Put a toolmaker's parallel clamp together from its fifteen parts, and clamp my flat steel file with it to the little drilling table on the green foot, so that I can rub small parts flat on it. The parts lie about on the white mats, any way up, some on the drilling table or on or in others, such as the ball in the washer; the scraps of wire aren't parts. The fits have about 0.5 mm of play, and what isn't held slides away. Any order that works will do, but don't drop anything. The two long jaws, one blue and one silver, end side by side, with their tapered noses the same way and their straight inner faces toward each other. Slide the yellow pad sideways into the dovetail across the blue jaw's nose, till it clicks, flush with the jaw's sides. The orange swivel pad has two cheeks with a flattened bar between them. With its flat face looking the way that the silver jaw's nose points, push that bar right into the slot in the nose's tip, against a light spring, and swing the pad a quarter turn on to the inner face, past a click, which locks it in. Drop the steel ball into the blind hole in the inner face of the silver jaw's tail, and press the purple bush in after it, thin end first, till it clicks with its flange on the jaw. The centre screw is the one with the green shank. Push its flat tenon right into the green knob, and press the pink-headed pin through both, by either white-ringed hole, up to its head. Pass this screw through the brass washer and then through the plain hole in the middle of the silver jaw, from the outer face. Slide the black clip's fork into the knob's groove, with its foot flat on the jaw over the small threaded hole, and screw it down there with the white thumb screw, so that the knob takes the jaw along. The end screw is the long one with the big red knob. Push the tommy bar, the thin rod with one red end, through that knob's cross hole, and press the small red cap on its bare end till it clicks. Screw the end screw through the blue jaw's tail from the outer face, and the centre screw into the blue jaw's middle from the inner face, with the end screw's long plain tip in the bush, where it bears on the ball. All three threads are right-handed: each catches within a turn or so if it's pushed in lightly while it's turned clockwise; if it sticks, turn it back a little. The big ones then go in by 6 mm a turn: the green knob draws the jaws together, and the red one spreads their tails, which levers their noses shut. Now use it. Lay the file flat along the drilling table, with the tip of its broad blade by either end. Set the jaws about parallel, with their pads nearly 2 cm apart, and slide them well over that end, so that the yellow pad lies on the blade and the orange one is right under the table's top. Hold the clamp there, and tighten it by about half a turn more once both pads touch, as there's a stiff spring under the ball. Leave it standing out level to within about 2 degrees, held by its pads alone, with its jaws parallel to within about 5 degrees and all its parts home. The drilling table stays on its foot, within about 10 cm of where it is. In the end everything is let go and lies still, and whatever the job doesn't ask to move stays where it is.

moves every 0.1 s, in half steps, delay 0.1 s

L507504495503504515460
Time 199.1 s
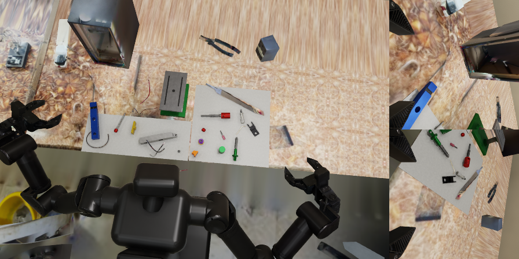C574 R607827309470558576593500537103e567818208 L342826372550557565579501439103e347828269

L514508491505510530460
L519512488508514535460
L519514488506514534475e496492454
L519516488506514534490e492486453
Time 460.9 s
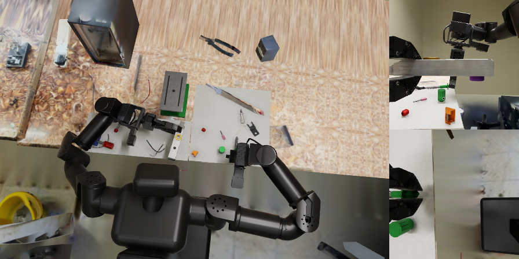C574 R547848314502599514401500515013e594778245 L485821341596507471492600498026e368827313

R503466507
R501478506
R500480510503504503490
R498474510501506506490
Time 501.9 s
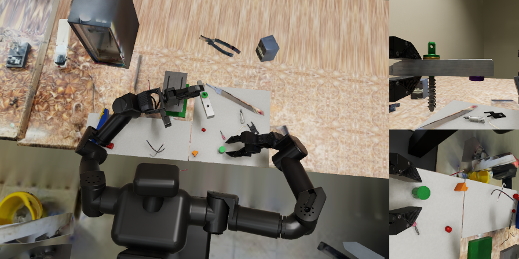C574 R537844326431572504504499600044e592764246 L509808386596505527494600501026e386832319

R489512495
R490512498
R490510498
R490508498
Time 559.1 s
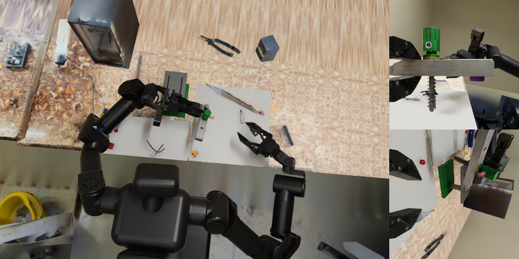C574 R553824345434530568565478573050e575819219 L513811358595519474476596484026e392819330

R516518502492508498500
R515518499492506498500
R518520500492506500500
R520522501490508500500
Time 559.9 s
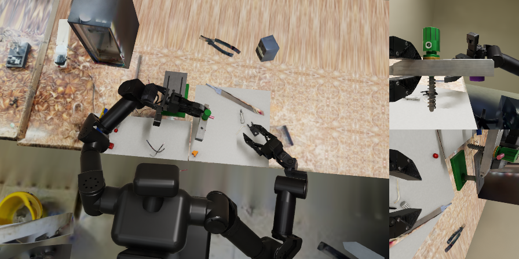C574 R561832346442539571573486567050e575817217 L513811358595519474476596484026e392819330

R516518500492506500500
R520520501490508500500
R520524501490508500500
R520522501490508500500
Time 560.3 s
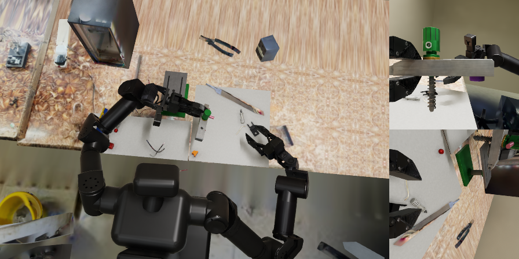C574 R564836346446544572576490564050e576816217 L513811358595519474476596484026e392819330

R520522501490508500500
R518520500492508500500
R516518500492506500500
R510512500
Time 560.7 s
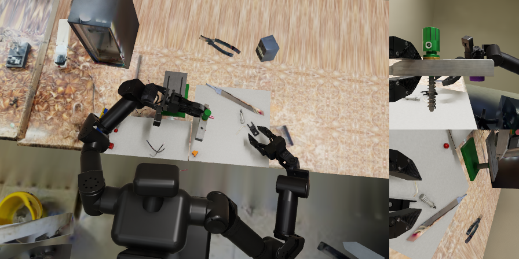C574 R568840346449548572580494560050e577815218 L513811358595519474476596484026e392819330

R510510500496504499500
R510512500496504499500
R511514498494504499500
R512514501494504499500
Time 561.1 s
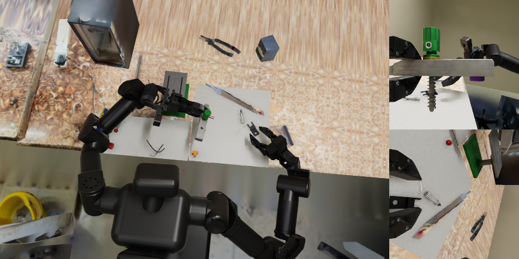C574 R570841346451550571581495559050e577814218 L513811358595519474476596484026e392819330

R510512500494504499500
R508512500496504499500
R508510500496504499500
R506510499
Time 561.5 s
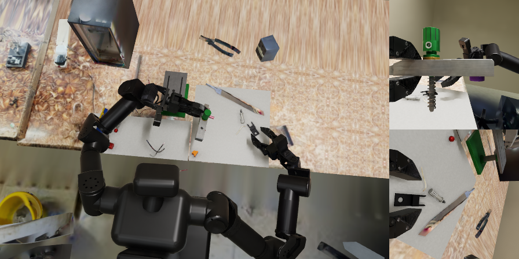C574 R572843346454553571583497556050e578814218 L513811358595519474476596484026e392819330

R506510499496502501500
R506510499
R506510499496504499500
R504508501
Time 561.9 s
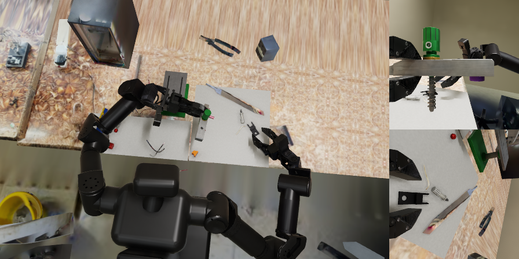C574 R574845346455554571584498555050e578813219 L513811358595519474476596484026e392819330

R502506500496502499500
R504508499
R506508501496502499500
R506508499
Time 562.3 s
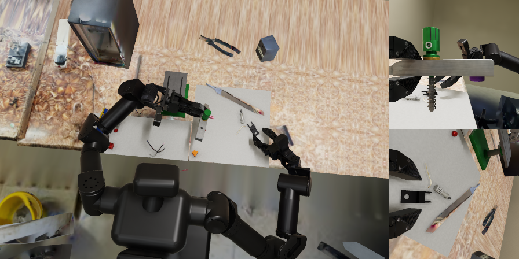C574 R575846346456556571585499553050e578813219 L513811358595519474476596484026e392819330

R504508499496502501500
R504508499
R504506501
R500504502
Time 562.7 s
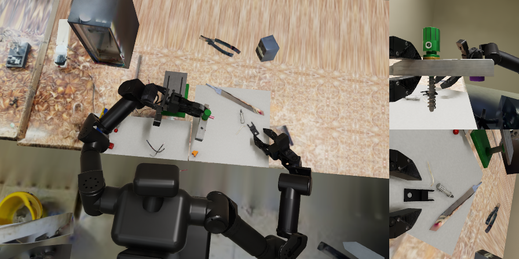C574 R576847346457557570585500552050e579813219 L513811358595519474476596484026e392819330

hold
hold
hold
R494506507500500500489
R491510512500500500489
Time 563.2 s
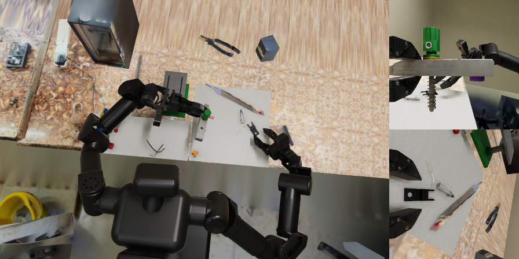C574 R576848346457557570585500552049e579813220 L513811358595519474476596484026e392819330

R491512514500500500491
R493510515
R493510513
R493508511
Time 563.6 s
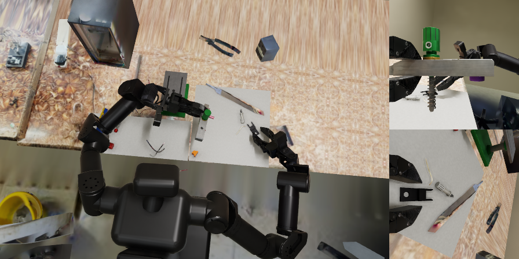C574 R574850349457557570585500552040e580813222 L513811358595519474476596484026e392819330

R494508509
R494506509
R494506509
R496506507
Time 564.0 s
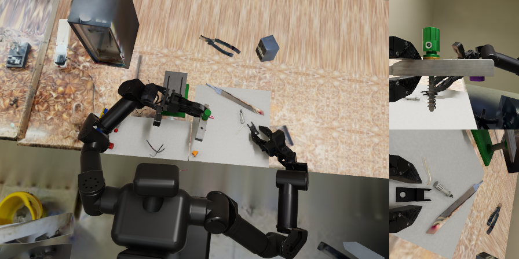C574 R573851351457557570585500552040e580813223 L513811358595519474476596484026e392819330

R496506507
R497506505
R497504505
R497506505
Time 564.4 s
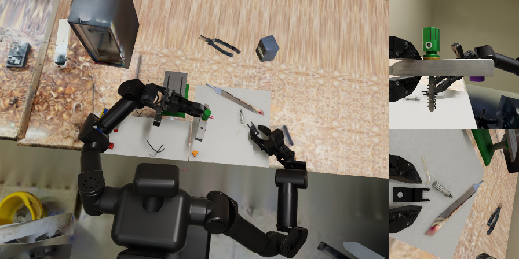C574 R572852352457557570585500552040e581813224 L513811358595519474476596484026e392819330

R496506507
R496506507
R496504507
R497504505
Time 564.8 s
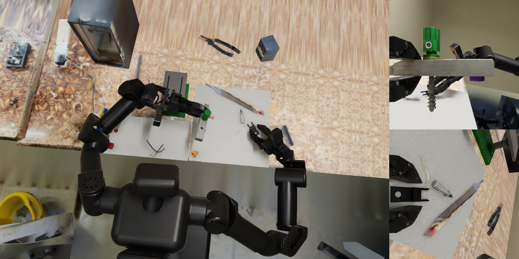C574 R572853353457557570585500552040e581813225 L513811358595519474476596484026e392819330

R497504505
R497506505
R497504503
hold
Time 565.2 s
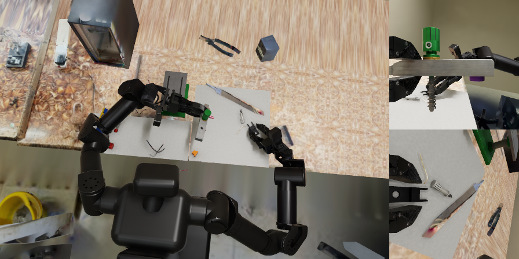C574 R571854354457557570585500552040e581813226 L513811358595519474476596484026e392819330

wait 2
R500502500
R500504500
R502506500
R502506500
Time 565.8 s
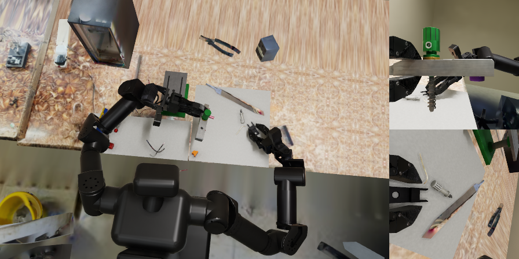C574 R571854354457557570585500552040e581813226 L513811358595519474476596484026e392819330

R502506500
R500506500
R500506500
R502506498
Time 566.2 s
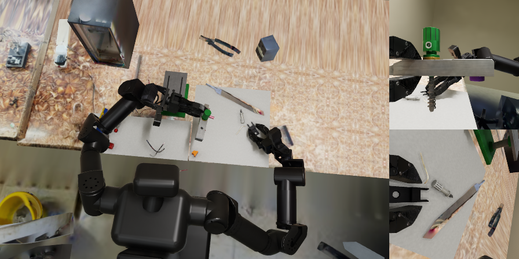C574 R571855355457557570585500552040e581814226 L513811358595519474476596484026e392819330

R502508498
R500500500
hold
hold
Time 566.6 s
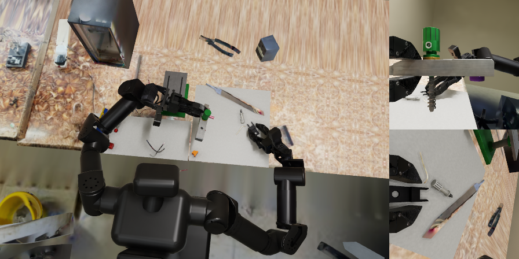C574 R571855355457557570585500552040e581814226 L513811358595519474476596484026e392819330

hold
hold
R500498500
R502496498
R502496498502500498460
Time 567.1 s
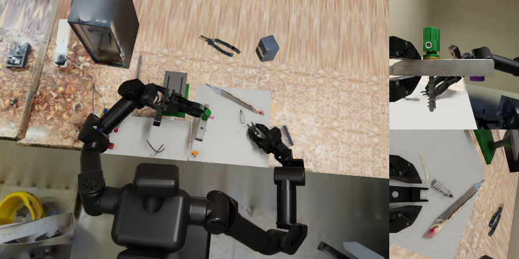C574 R571855355457557570585500552040e581814226 L513811358595519474476596484026e392819330

R500498500502498500460
R498502498500500500471
R500502498500500500473
R500502498500500500473
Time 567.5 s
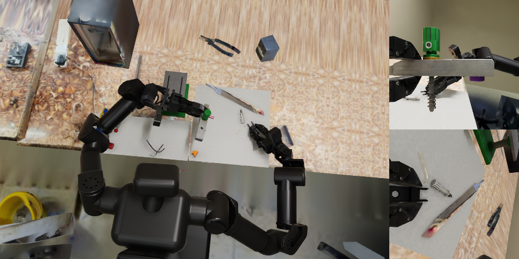C574 R571854355457557571585499552027e581814226 L513811358595519474476596484026e392819330

R500502498500500502473
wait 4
R500490500
R498478500
R498466502
R498464502
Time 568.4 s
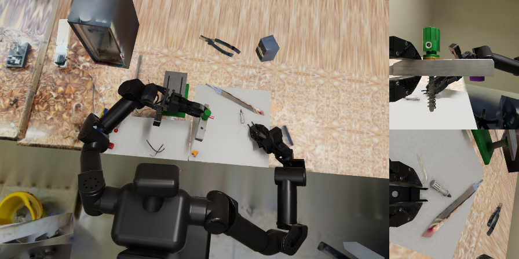C574 R571852354457557570585501552027e582813226 L513811358595519474476596484026e392819330

R500466502
R498466502
R498464502
R498464502
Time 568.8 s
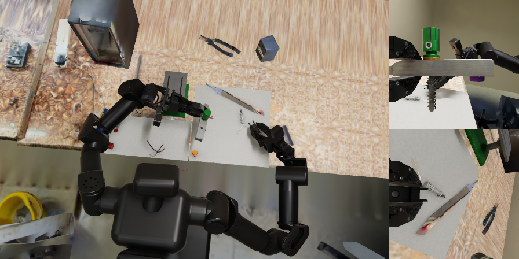C574 R571846354457557570585501552027e582812226 L513811358595519474476596484026e392819330

R495466503504498499490
R491466502506496501490
R492466500505496503490
R492464500506498501490
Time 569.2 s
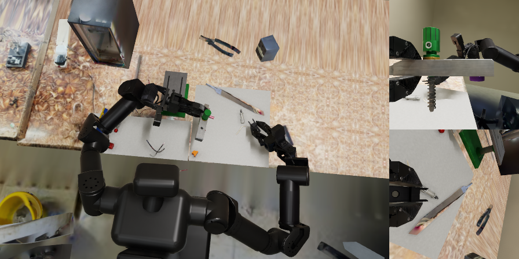C574 R570841354455555570585501553027e583811226 L513811358595519474476596484026e392819330

R491464502506498501490
R491466502507498504490
R492466500507498504490
R490466500507496504490
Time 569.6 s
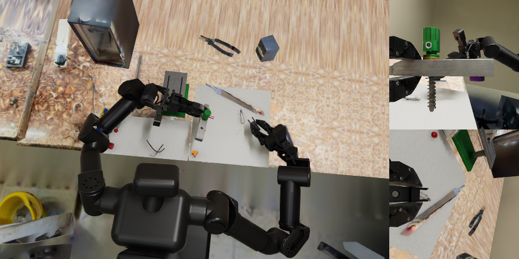C574 R568835354453551572584501554027e582812226 L513811358595519474476596484026e392819330

R489466502505496503490
R491468502505496503490
R489466502506496501490
R489466502506498501490
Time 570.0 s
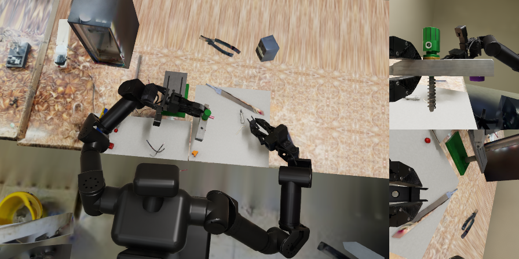C574 R566829354450548572582502557027e582812226 L513811358595519474476596484026e392819330

R488466499506496501490
R488466499505496503490
R487466501507496504490
R489468502508496502490
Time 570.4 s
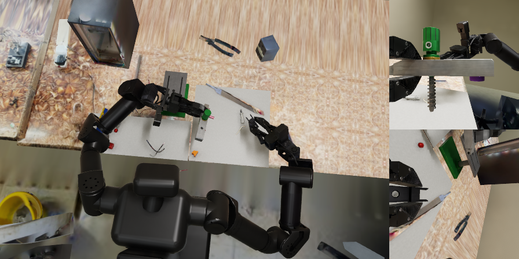C574 R564823354447544572581502559027e582812227 L513811358595519474476596484026e391819330

R474436498509494506490 L498466510505486497490
R456402496512490509490 L497432520512472494490
R465416500510492502490 L493436511512478492490
R481450502506494499490 L495470503507488495490
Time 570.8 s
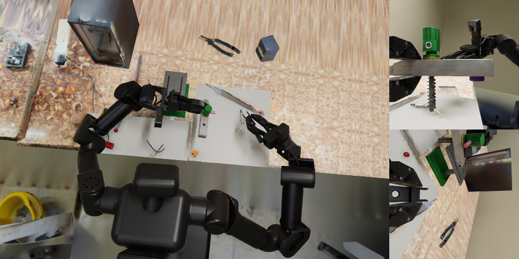C574 R558811353441537572578503563027e583812229 L513803361597518486480597486026e387820329

R487468501 L499490504502492498490
R486470499 L499484506502492498490
R486468499502498498490 L499482506505492497490
R485468501504496499490 L499482506505490497490
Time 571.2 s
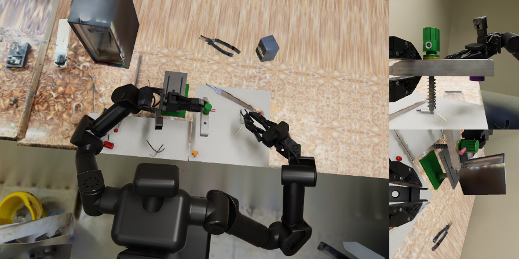C574 R555804353439536571576502564027e585810231 L512800362598517493482598487026e384820328

R485468501 L499484506502490498490
R485470501502498498490 L497482503503492497490
R484470500 L499484506505492497490
R484472500 L499488506504492499490
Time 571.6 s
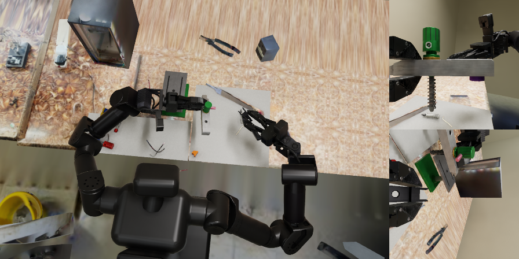C574 R552799353438535570575502566027e586809233 L512797364599516500484598489026e382821326

R482470498500498498490 L499488506504492499490
R482470498 L499488506505490497490e500514492
R484470500 L499488506503490497490e500514490
R482472500503498497490 L500488502503492497490
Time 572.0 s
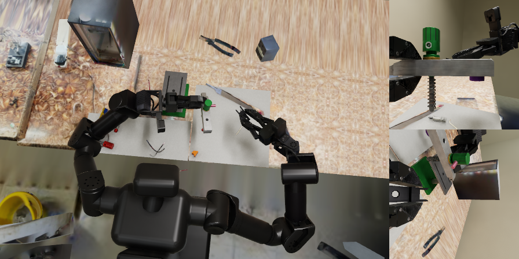C574 R548794353437535569575502566027e587806235 L512795365599515507486599491026e381822325

R482472500 L499488504505492497490
R482472498 L499488506504492499490
R482474498499500496490 L499490506502492498490
R480476499497502493490 L499492506505490497490
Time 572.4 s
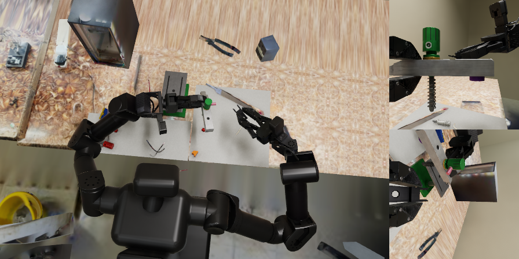C574 R545789352437536569574502567027e589803237 L512793366598514513487599492026e381823324

R477474501499502494490 L499494506505490497490
R476476499499502494490 L499494504502492498490
R476478499499502494490 L499492506502492498490
R476476499499502494490 L499492506505490497490
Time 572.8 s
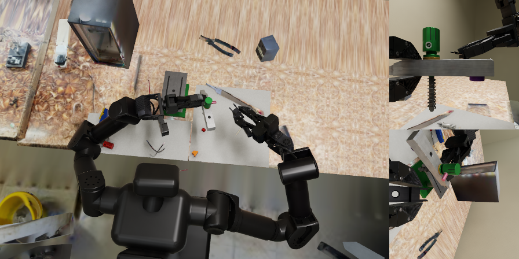C574 R540785352439539569575501566027e591798239 L511793367597512519489599493026e380825323

R478476499499504496490 L499494506505490497490
R480478497499504496490 L499494504505492497490
R478484499497506495490 L499496506504492499490
R473488500497508495490 L499500506502490498490
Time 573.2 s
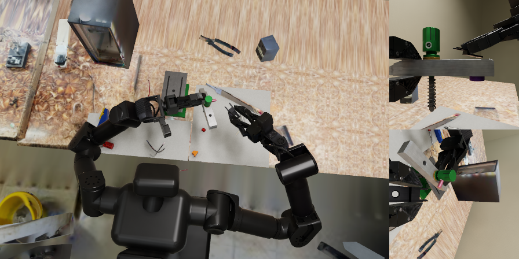C574 R536782352442542570577501563027e592793242 L511792369596510526491599496026e380826322

R474490498497508493490 L501502504503490497490
R472492498497508493490 L502502502505492497490
R472492498497508495490 L502500500504492499490
R474494498497508495490 L502500502504492499490
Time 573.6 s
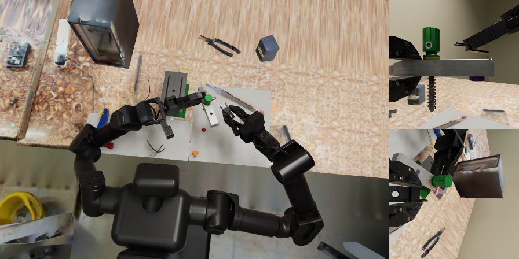C574 R530780351448545572581501558027e593787244 L511792371594508533492600498026e380828320

R478496499497506495490 L502500500503492497490
R482496500497504495490 L502500500503494497490
R485504501498504498490 L502502498502496498490
R490510500498504498490 L502502502502494498490
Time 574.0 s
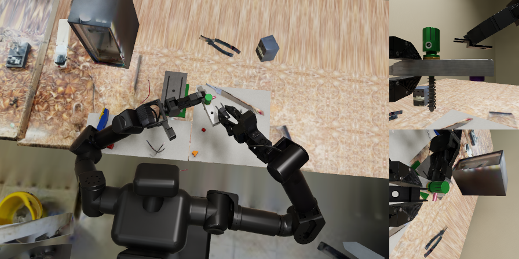C574 R526780351452548573584500555027e594782245 L511792372592507538493600500026e381829319

R490516498 L502502502502494498490
R490514500498502500490 L502502498502494498490
R490514500 L502502500502494498490
R492512500500504500490
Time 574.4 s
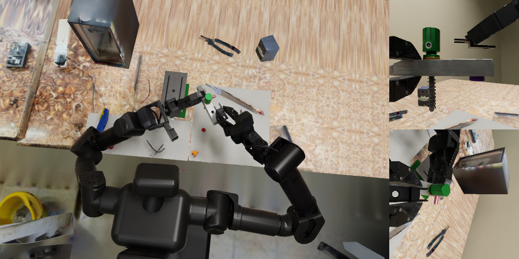C574 R525782351454549574585500553027e594781245 L510793373590506542493600501026e381831318

R494512501 L502500498502498498490
R492512498 L500498500503496497490
R494510499498502500490 L502500500
R496508501 L502500498502496498490
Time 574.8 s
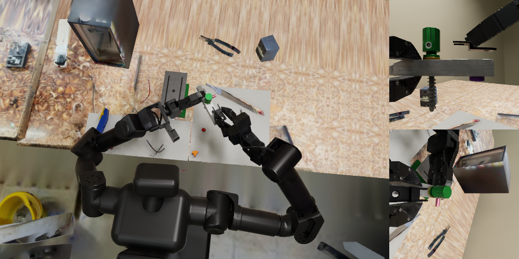C574 R523784351455549575586501551027e594782245 L510794373590504544494600502026e381832317

R494508501 L502500500
R494510501498502498490 L502500498
R494510501 L500500500502496498490
R492510498 Le508512492
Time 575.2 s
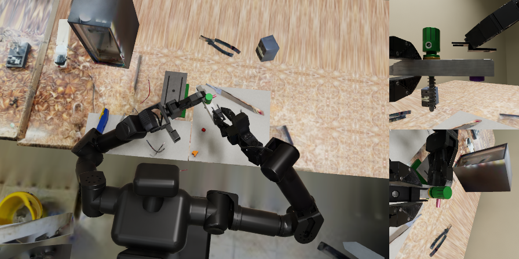C574 R523785351456550575587501550027e594782245 L510794374589504546494600503026e382832317

R494510499498502500490 L502500498
R494508501 L502498500502498498490
R494510501 L499498504502494498490
R494508499
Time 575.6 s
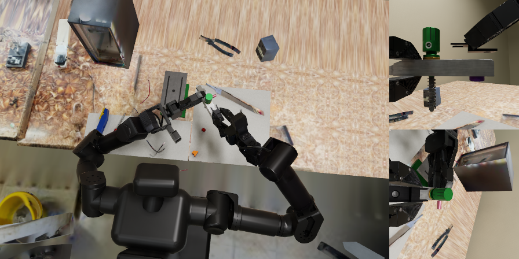C574 R522786351457550575587501549027e594782246 L510795374587503548494600504026e383834316

R496506499 L503498495
hold
hold
hold
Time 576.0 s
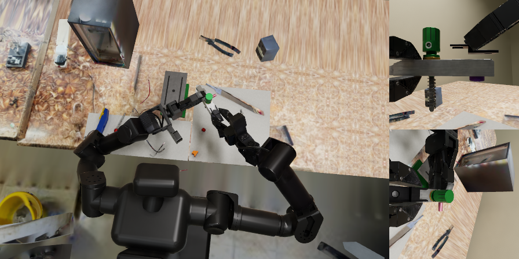C574 R521787351457551575587501549027e594782246 L510795374587503549495600504026e383834315

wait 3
R499500504
R499500506498502500490
R496502507
R498502508
